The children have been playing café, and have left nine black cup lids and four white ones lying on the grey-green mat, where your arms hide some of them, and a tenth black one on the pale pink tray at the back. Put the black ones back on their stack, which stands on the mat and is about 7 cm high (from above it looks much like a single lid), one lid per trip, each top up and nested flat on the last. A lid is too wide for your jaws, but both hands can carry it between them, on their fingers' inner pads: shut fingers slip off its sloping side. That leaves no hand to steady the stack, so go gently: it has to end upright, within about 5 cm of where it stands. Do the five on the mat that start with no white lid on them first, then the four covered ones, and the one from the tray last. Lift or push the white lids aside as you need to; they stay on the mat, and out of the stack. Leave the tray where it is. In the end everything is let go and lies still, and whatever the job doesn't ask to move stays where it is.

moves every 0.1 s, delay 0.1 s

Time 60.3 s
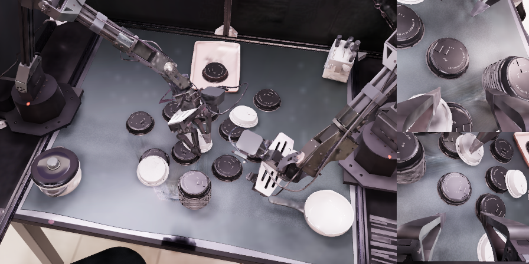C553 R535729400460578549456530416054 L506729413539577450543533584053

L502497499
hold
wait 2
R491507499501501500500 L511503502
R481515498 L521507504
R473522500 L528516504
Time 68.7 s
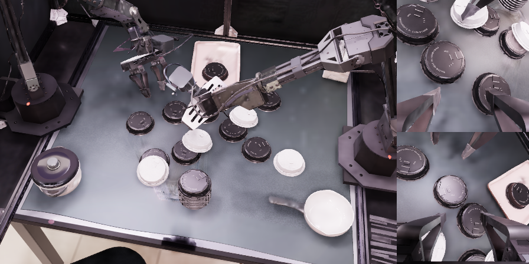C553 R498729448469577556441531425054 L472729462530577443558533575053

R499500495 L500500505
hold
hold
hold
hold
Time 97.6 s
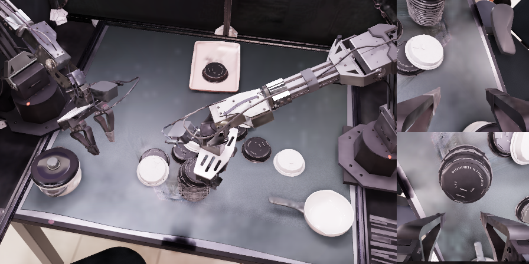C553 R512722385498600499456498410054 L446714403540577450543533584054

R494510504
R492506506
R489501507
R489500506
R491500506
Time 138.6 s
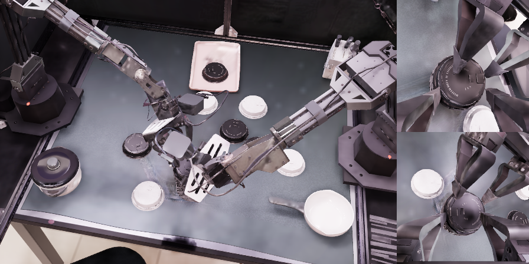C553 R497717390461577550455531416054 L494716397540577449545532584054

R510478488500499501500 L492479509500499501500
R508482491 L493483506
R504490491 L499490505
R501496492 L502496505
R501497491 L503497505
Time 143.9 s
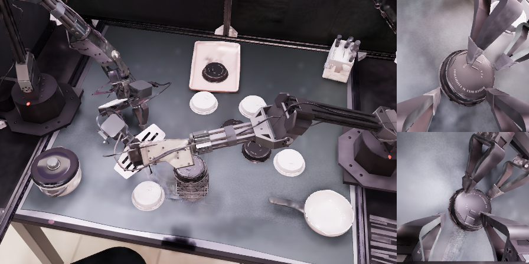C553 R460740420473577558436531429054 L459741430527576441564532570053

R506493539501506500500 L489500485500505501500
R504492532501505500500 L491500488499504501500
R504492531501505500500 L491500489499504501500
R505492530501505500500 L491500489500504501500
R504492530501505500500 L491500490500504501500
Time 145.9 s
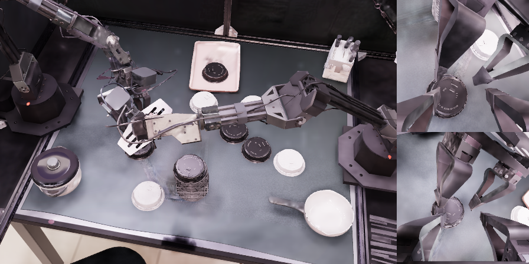C553 R468717422475577558435531431054 L464718422526577441561534572054

R535463462500489501500 L538460465501493496500
R538471461500489501500 L541464463501492495500
R543479459500488501500 L545471459500491495500
R547485456500487500500 L548475455500490495500
R545495458501488500500 L546484456500491495500
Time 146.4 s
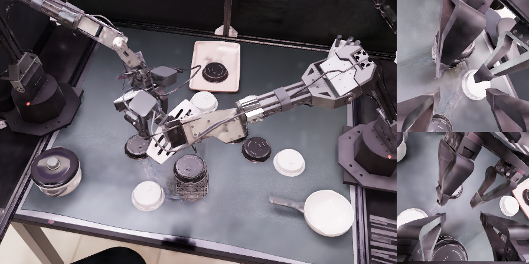C553 R484706405466577554447531421054 L481707406534577447549534580054

R542502460501489500500 L543490458500493495500
R532512472501493499500 L534497470499496495500
R522518481500496499500 L525502479499499495500
R512518492 L513504489499500496500
R507516497501499498500 L505504495500500498500
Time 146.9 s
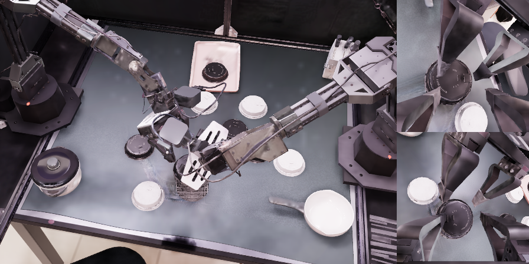C553 R496711394462577551454532417054 L492711395539577449545533583054

R504513498 L502502496
R504514499 L501502496
R504516499 L501502497
R504516498 L501501497
R503514499 L502500497
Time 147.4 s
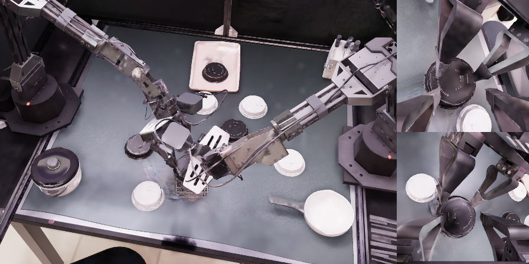C553 R496714394462577551453532417054 L493715394538577449544533583054

R503513498 L502499497
R502509494500498499500 L503497501
R501506491 L505495504500499497500
R502507486499498499500 L506492509500498497500
R503507481499497499500 L507489512500498496500
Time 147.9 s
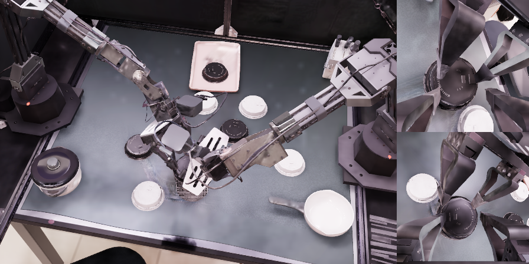C553 R496715393461577551453531417054 L493716394539577449545533583054

R504499480499497500500 L506486515500498496500
R503491481 L504484517500498497500
R507485488 L497478511499499498500
R512482493 L492476506500500499500
R510485496 L494480503
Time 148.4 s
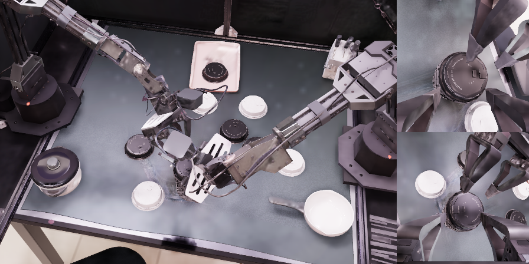C553 R498712388460577550454530416054 L492714400538578450543533584054

R507492496 L499483502
R505498497 L501486501499500497500
R504499497 L502486500499500497500
R504499497 L503486501499499496500
R504499497 L503486500499499496500
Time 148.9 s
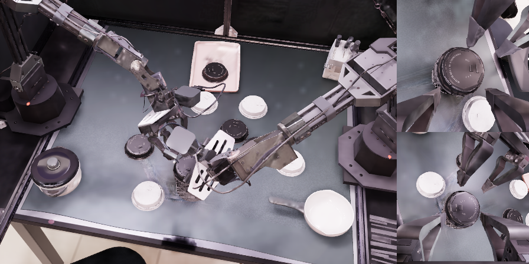C553 R499710388460577549454530416054 L491713400537578450543533584054

R503500498 L503489501499499497500
R502500499 L501494501
L502496500
hold
hold
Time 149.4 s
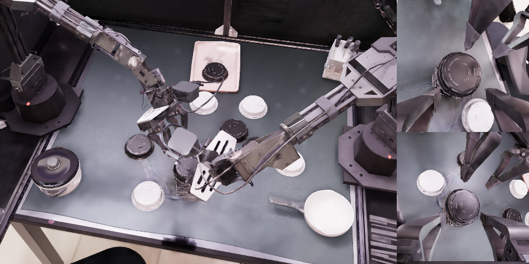C553 R499710387460577549455530416054 L491710400540577450543532584054

hold
R494497506500501500500 L491500508500501500500
R488494512500502500500 L481501516500502500500
R477495524500505501500 L464506529500505500500
R468501535500508500500 L451511539500506501500
R464513539500509500500 L446516543499506501500
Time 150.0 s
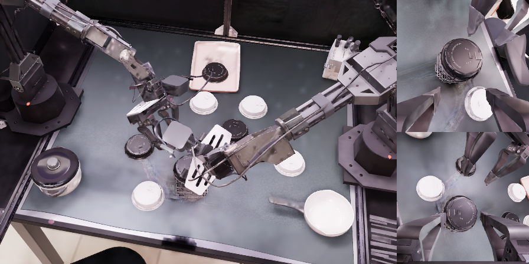C553 R494708392461577550453530417054 L481711408538577448548531582054

R464522540500510500500 L444520542499507502500
R465529537500509500500 L444526541499507502500
R465533536500509500500 L444529540499508503500
R468536533500508500500 L449531535499507503500
R472538531500508500500 L454532531499506503500
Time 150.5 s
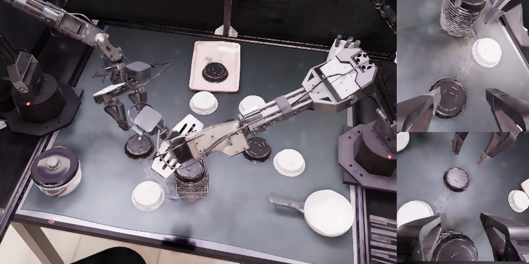C553 R479719408468577555442530424054 L458720427533576444558530575054

R478533523500506500500 L465530521498505503500
R483528517500505500500 L473527514498503503500
R490517510500503501500 L483519505498502504500
R494508506 L490512500498501504500
R496503504 L493507497498501504500
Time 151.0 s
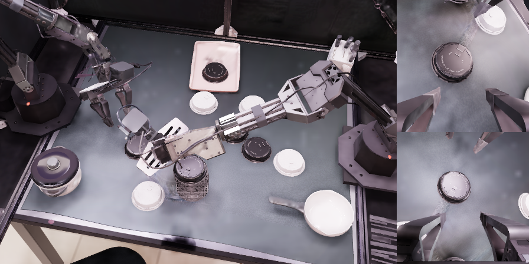C553 R474728414472578556439531427054 L449728435531577443562529573054

R497502504 L493506496498501504500
R497503504 L494506497498501503500
R497503504 L494506497498501503500
R498502503 L496505498
R499501502 L498502499
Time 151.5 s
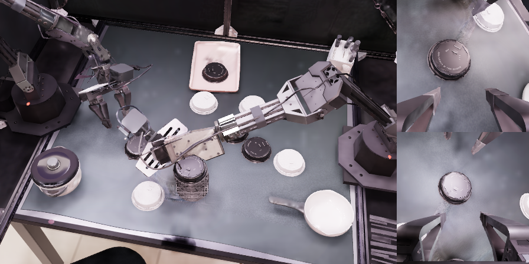C553 R473729414472577557438531427054 L448729434528576442562532572054

R500501502 L499501499
R500501501
R500501501
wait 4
R488503502 L514502498
R477507503500500499500 L527504495501500499500
R472511505 L535507492
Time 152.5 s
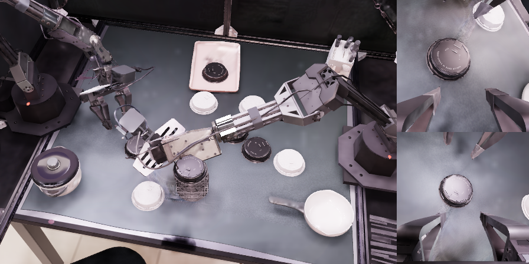C553 R469730415472577557438531428054 L451731433528576442560533572054

R471511507 L535510490
R479513505 L524513493
R487514503 L513515495
R495515501 L505516496500500500500
R501518500500500499500 L502515496
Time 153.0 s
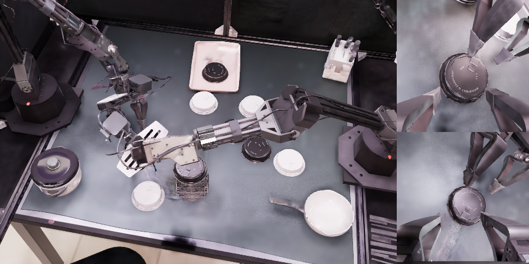C553 R461737418473577557438531428054 L459737431528577442561532572054

R501510501500499500500 L500513496
R501505502 L497512495
R502499507500500501500 L496506491
R502495513 L496501488
R505495527500503500500 L493500485501504500500
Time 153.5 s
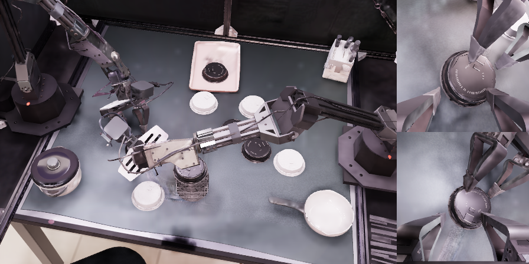C553 R461740418471577557439531427054 L460741429529576442561533573054

R506494540501506500500 L491499484500505501500
R505494533501505500500 L492499489499503501500
R505495530501505499500 L492499490499503500500
R505494530501505500500 L492499490499504500500
R505494530501505499500 L492499490500504501500
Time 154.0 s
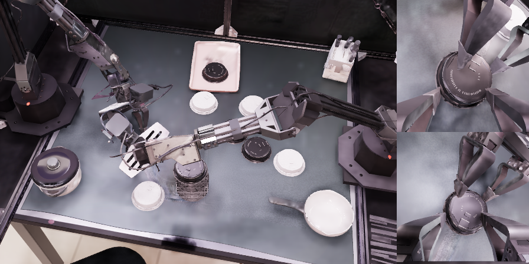C553 R462740420471577557438530427054 L460741428529576442561532573054

R505494530501505499500 L492499490500504501500
R505494530501505499500 L492499490500505501500
R505494530501506500500 L492499490500505500500
R505494530501506500500 L493499490499504500500
R502489523501504500500 L497495492500504499500
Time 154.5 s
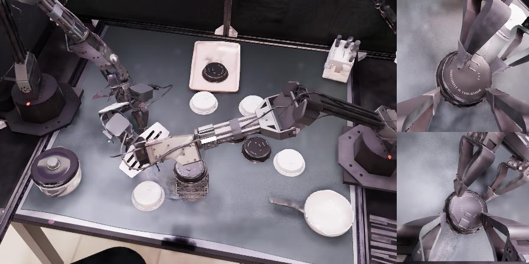C553 R462740420471577557438530427054 L459741428529576442561532573054

R499483516500503501500 L502489493500505498500
R499476514500503502500 L502483492500504498500
R500471513 L503476492500504498500
R504462512501502501500 L504465490500503498500
R507452509501502500500 L506457489500504498500
R514443501500501500500 L512446482500503497500
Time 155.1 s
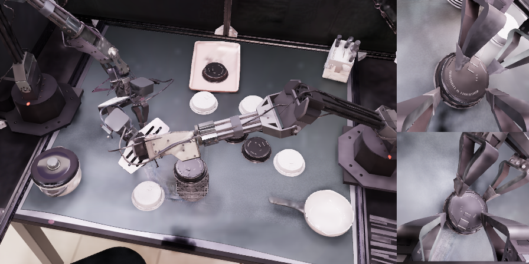C553 R463733420472577557438531428054 L461731428528577442560533573054

R520437495 L517439475500503496500
R527438487500497502500 L525442466500500497500
R533445483501495502500 L529449461500498497500
R538457478501493501500 L533457456500497497500
R541466476501492501500 L536462454500495496500
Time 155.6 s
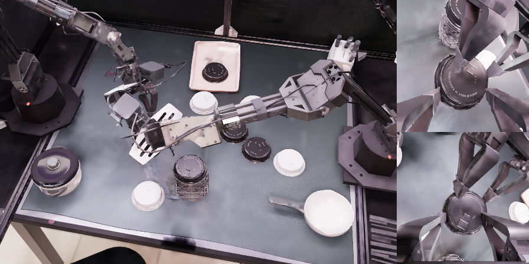C553 R474712410468577555443531424054 L472711417532576444555533577054

R545476473501491500500 L540471450500494496500
R547483470501491500500 L542476447499493496500
R544493473501493500500 L539485449499495496500
R539501477501494500500 L535491452499497496500
R529511487502497499500 L526498462499499496500
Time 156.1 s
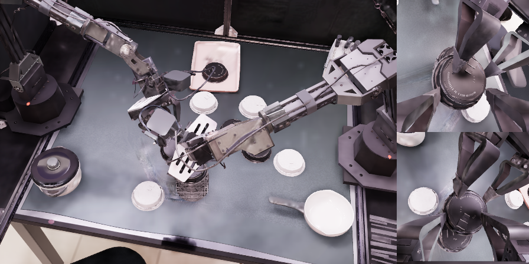C553 R493708394461578550454531417054 L490706400540576449545533583054

R520516494 L517502470499501496500
R510516503 L506504480499502497500
R505513507502501499500 L498505486499502499500
R503511509 L496503487
R503512509 L495503488
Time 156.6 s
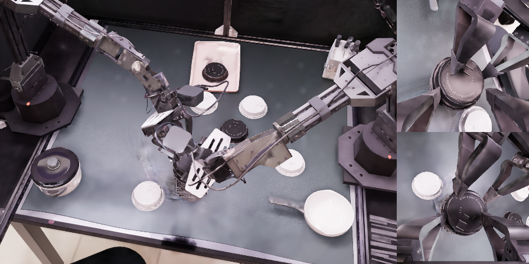C553 R497713391461577550455531416054 L494711396540576450544532584054

R503513510 L495503488500503498500
R503513510 L496502488500503498500
R503512509 L495501487499503498500
R502511509 L495500487
R501507505501501499500 L497498491499501499500
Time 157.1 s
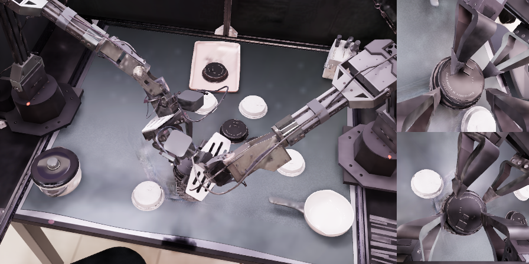C553 R497717391460577550455531416054 L494714396541576450544532584054

R500503502501500499500 L499496495
R500502497500500499500 L501492500500500498500
R501503491 L502489504499500497500
R502495488499499500500 L501486507499499497500
R502487486 L501484510499499497500
